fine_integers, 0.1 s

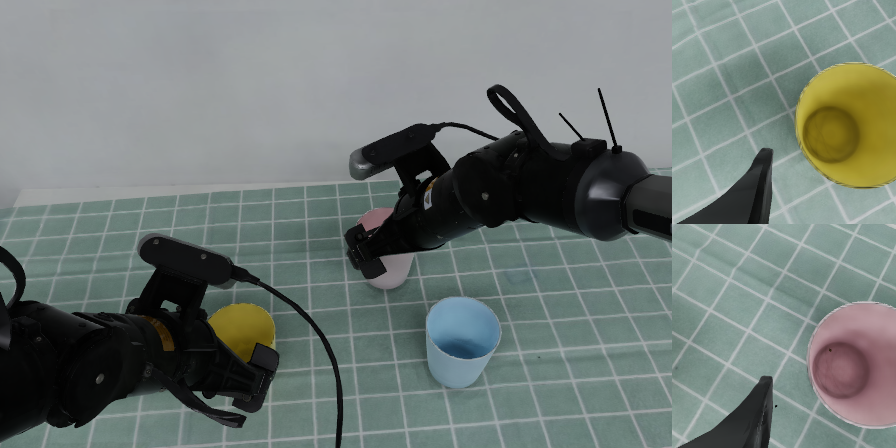R 443 -18 98, 46 29 -84, 53 -84 0, 100. L 302 161 99, 50 -22 -84, -41 -91 0, 100. Camera 23 36 575, 68 2 -73, -1 -100 -4
44309,-1818,9798,-27571,-7985,-8094,10040,30239,16142,9861,28402,-6055,8424,10040

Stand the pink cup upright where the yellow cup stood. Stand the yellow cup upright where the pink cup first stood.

46243,-1270,7090,-27606,-7780,-8118,10040,32469,15150,7237,28357,-5997,8567,10040
